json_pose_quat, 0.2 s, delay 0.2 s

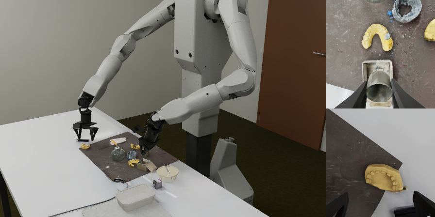R 653 -230 59, 13 13 -98, 60 -80 -2, 81. L 496 160 91, 14 -37 -92, -93 -37 0, 30. Base. Head 0 57. Camera 1298 1519 901, -53 -78 -34, -83 56 0
{"right": {"position": [0.653, -0.230, 0.059], "rotation": [0.040, -0.945, -0.316, -0.080], "gripper": 0.081}, "left": {"position": [0.496, 0.160, 0.091], "rotation": [0.113, 0.810, -0.551, 0.165], "gripper": 0.030}, "base": [0.000, 0.000, 0.000], "head": [0.000, 0.999]}

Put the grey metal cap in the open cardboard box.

{"right": {"position": [0.664, -0.232, 0.054], "rotation": [0.025, -0.944, -0.319, -0.084], "gripper": 0.082}, "left": {"position": [0.497, 0.161, 0.083], "rotation": [0.107, 0.812, -0.550, 0.161], "gripper": 0.018}, "head": [0.000, 1.002]}
